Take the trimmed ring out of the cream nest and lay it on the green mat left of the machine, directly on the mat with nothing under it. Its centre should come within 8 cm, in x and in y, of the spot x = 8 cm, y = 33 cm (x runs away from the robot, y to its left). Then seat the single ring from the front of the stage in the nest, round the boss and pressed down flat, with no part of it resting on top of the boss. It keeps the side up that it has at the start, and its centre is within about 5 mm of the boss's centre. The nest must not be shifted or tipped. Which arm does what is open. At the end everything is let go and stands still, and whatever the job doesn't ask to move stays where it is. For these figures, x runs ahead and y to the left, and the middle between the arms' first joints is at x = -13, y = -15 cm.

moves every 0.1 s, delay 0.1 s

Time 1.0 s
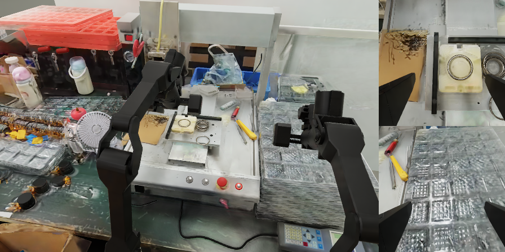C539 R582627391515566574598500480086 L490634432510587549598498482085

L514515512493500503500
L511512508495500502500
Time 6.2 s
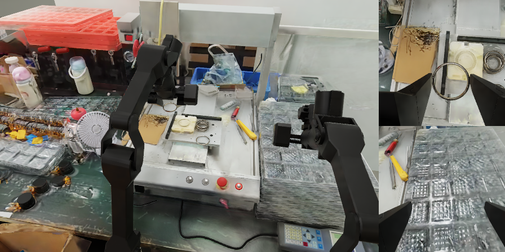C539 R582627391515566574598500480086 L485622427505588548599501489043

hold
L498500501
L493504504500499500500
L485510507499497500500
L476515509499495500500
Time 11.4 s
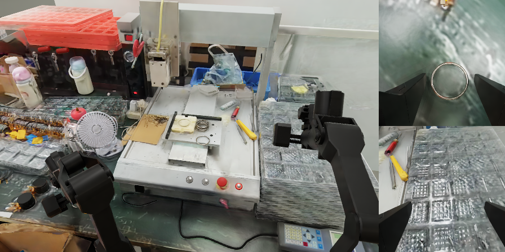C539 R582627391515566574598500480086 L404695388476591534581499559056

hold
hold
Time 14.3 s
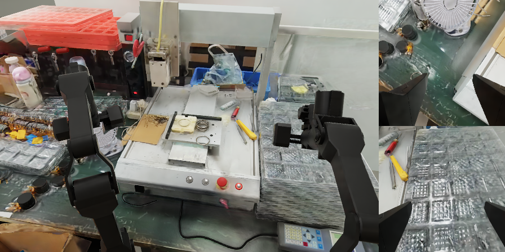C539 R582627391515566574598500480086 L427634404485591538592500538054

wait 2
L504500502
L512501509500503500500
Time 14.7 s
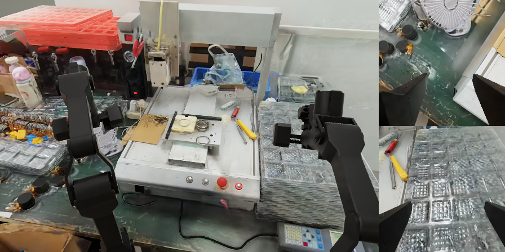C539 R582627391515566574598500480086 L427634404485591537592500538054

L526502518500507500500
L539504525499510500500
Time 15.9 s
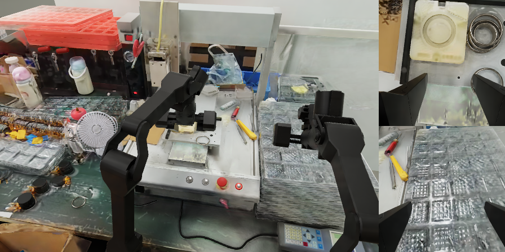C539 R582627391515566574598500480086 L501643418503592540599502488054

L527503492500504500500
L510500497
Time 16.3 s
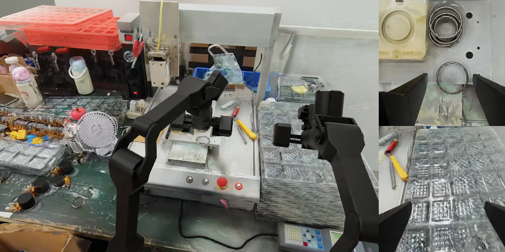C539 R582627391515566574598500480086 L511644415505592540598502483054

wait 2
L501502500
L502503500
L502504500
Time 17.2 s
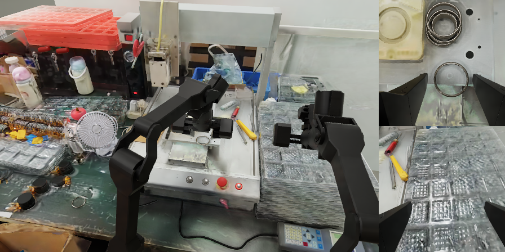C539 R582627391515566574598500480086 L512647415505592540598502482054

L501503500
L501504499
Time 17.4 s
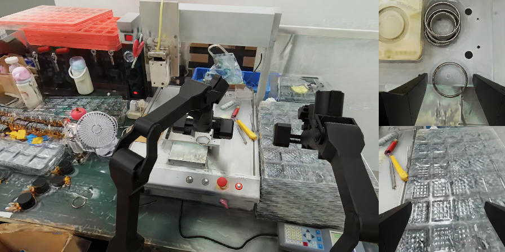C539 R582627391515566574598500480086 L512647415505592540598502482054

L500504500
L499504500
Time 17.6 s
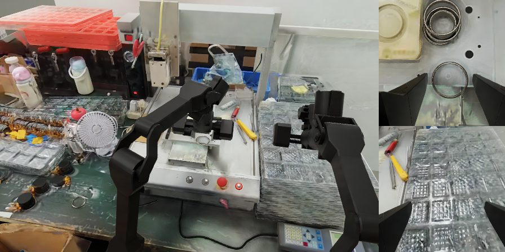C539 R582627391515566574598500480086 L512648415505592540598502482054

L500503499
L500501500
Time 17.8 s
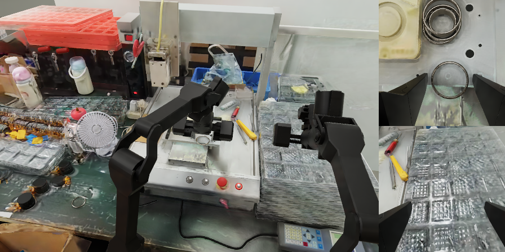C539 R582627391515566574598500480086 L512649415505592540598502482054

L500501500500500500483
L499500500500500500483
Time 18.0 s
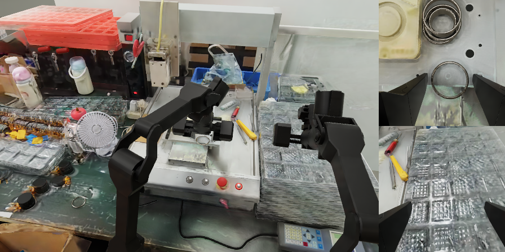C539 R582627391515566574598500480086 L512649415506592540598502482049

L500501500500500500493
L500500500500500500495
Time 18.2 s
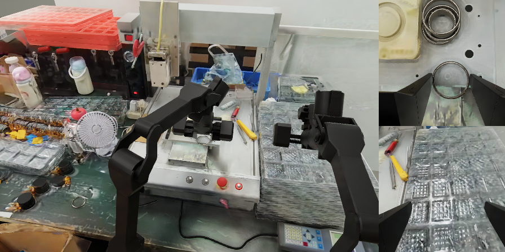C539 R582627391515566574598500480086 L512649415506591540598502482043

L500501499500500500495
L500500500500500500495
L500500500500500500505
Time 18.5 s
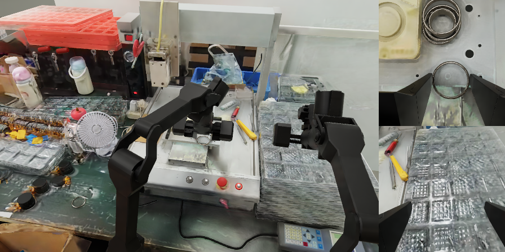C539 R582627391515566574598500480086 L512649415506591540598502482043

L500493500
L500486500
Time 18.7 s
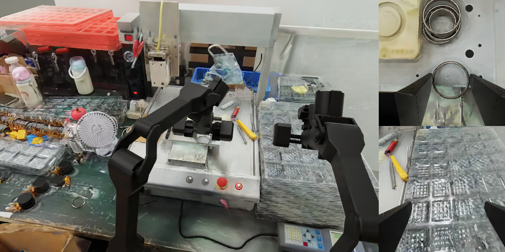C539 R582627391515566574598500480086 L512649415506592540598502482043

L500478500
L500473500
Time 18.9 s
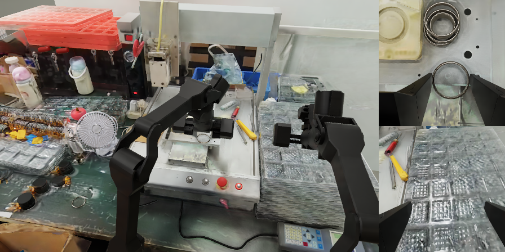C539 R582627391515566574598500480086 L512645415505592540598502482043

L500483500
L500494501
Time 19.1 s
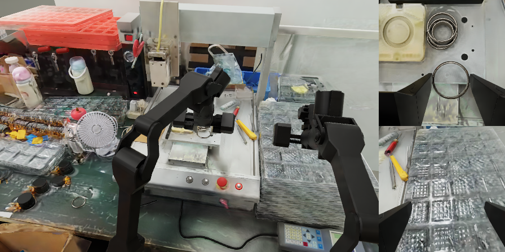C539 R582627391515566574598500480086 L512641415506592540598502482043

hold
hold
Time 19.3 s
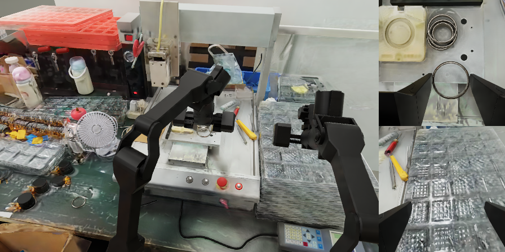C539 R582627391515566574598500480086 L512640415505592540598502482043

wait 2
L491500513
L471503542
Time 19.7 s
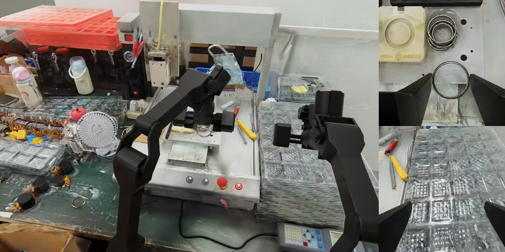C539 R582627391515566574598500480086 L512640416506592540598502482043

L450507563
L452507554
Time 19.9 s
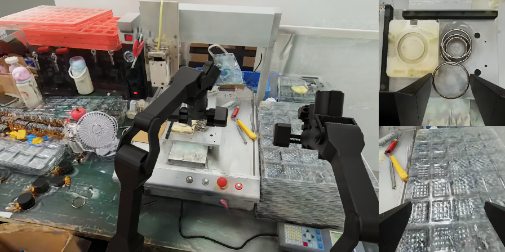C539 R582627391515566574598500480086 L502642430506592540599501483043

L476504525
L497500504
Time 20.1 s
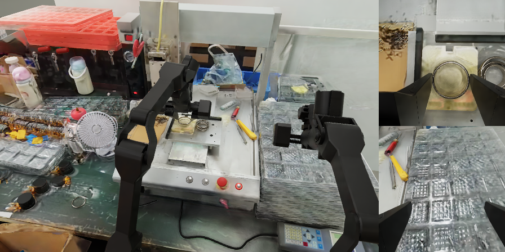C539 R582627391515566574598500480086 L496643436506592540599501483043

L502500499
hold
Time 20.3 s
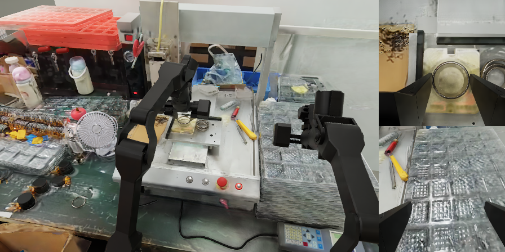C539 R582627391515566574598500480086 L496643436506592540598501482043

hold
hold
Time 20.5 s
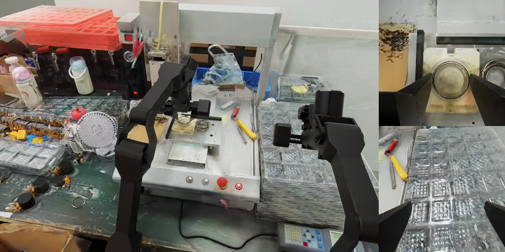C539 R582627391515566574598500480086 L496643436507592539598501482043

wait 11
L500501500
L500503500
L500504500
L501505500
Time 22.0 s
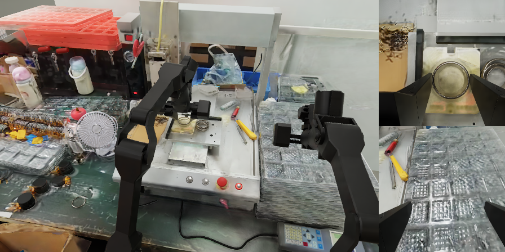C539 R582627391515566574598500480086 L496644436507592539598501482043

L500504500
L500504499
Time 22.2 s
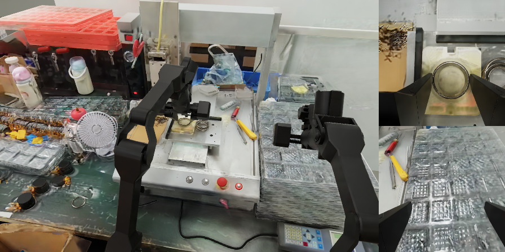C539 R582627391515566574598500480086 L496645436506592539598501482043

L501503499
L500502500
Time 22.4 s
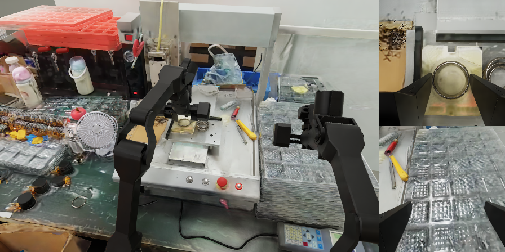C539 R582627391515566574598500480086 L496646436507592539598501482043

L500501500
hold
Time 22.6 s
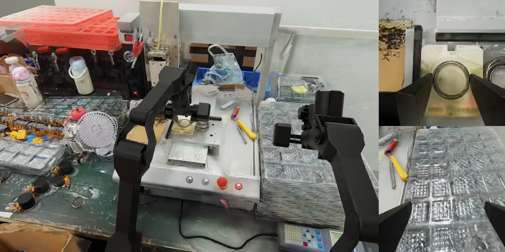C539 R582627391515566574598500480086 L496646436507592539598501482043

hold
hold
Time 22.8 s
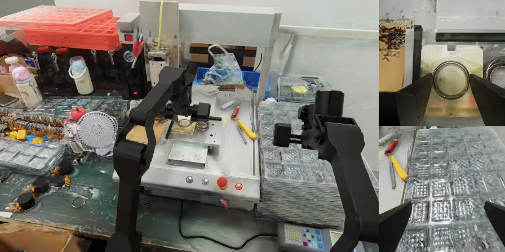C539 R582627391515566574598500480086 L496646436507592540598501482043

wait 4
L500500500500500500514
L499499500500500500513
L500500500499500500508
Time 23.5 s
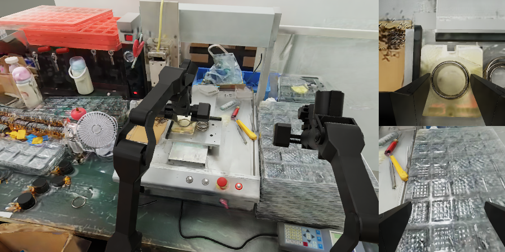C539 R582627391515566574598500480086 L496646436507592540598501482053

L501498500
L501492500
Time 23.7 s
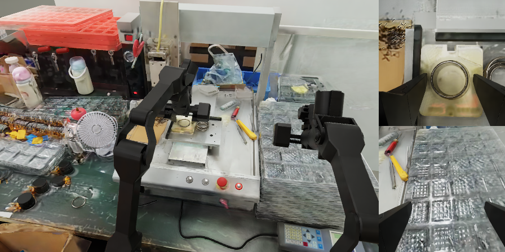C539 R582627391515566574598500480086 L496646436506592539598501482055

L500485500
L499477495501500500500
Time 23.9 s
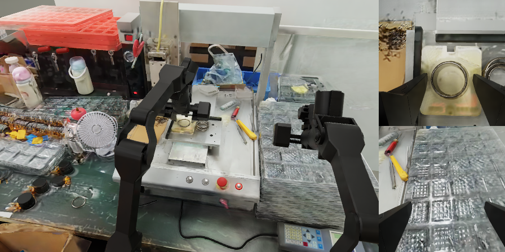C539 R582627391515566574598500480086 L496644436506592539598501482055

L498472488502500500500
L496470483503499499500
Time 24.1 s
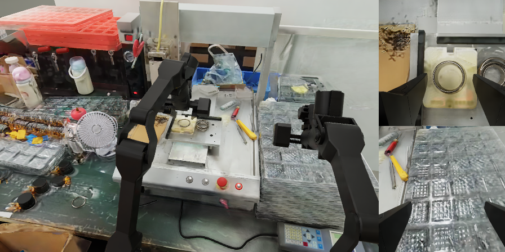C539 R582627391515566574598500480086 L496639435506592540598501482055

L496471480
L498482487
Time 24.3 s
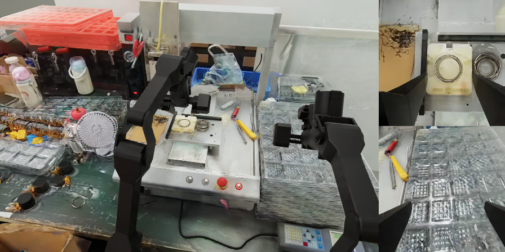C539 R582627391515566574598500480086 L495633431507591541599501483055

L499494495
hold
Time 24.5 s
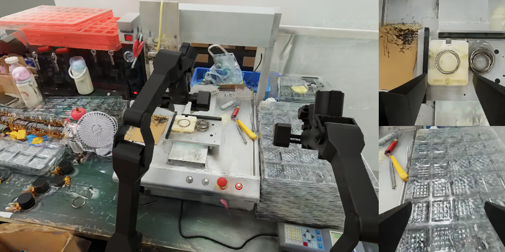C539 R582627391515566574598500480086 L495630429507591542599500483055

hold
hold
